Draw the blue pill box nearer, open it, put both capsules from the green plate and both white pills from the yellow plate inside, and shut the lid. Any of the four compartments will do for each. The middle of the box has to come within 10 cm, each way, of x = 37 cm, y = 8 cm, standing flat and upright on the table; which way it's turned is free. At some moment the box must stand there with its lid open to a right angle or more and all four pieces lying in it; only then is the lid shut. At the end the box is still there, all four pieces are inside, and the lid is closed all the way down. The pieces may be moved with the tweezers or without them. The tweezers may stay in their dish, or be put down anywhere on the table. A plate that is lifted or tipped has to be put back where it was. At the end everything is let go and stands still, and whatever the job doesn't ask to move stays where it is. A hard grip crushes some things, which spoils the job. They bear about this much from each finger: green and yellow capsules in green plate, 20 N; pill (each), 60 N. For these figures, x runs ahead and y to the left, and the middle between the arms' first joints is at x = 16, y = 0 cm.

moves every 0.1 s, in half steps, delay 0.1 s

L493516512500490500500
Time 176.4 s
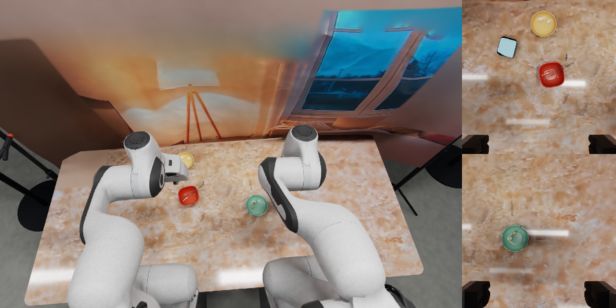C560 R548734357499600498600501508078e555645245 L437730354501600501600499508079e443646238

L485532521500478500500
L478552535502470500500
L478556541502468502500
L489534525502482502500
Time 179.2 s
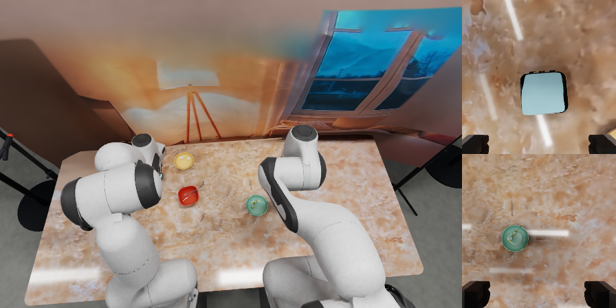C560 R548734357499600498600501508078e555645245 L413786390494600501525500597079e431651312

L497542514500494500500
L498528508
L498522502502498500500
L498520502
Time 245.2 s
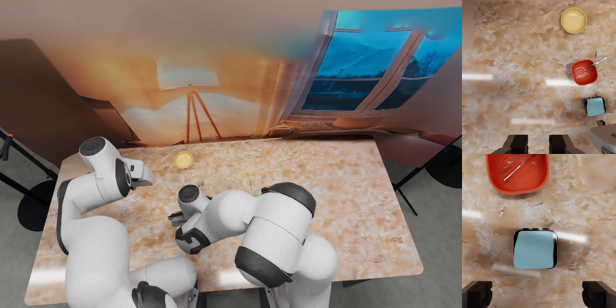C560 R464783335500600500597500524075e523646288 L407731349501600502600499507016e450645242

R502498498
hold
hold
hold
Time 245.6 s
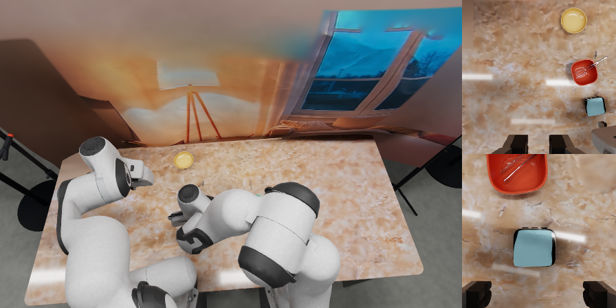C560 R465782335500600500597500524076e524645288 L407731349501600502600499507016e450645242

hold
hold
hold
hold
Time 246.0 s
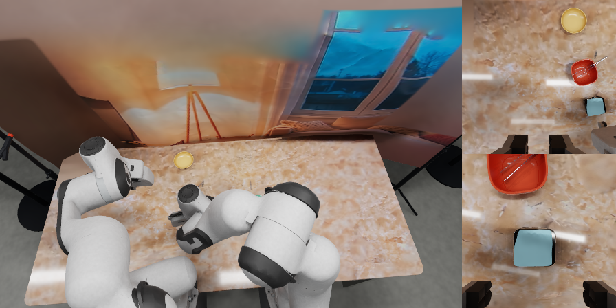C560 R465782335500600500597500524076e524645288 L407731349501600502600499507016e450645242

hold
hold
hold
hold
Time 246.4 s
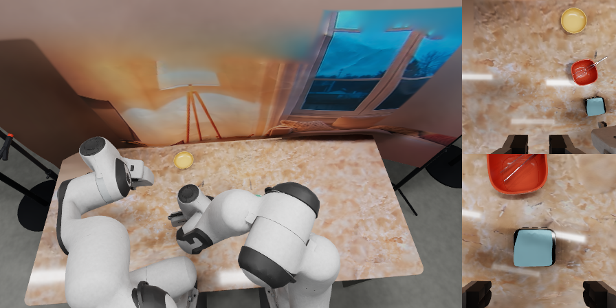C560 R465782335500600500597500524076e524645288 L407731349501600502600499507016e450645242

hold
hold
hold
hold
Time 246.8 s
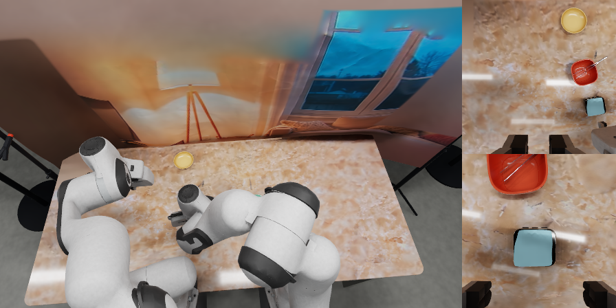C560 R465782335500600500597500524076e524645288 L407731349501600502600499507016e450645242

done
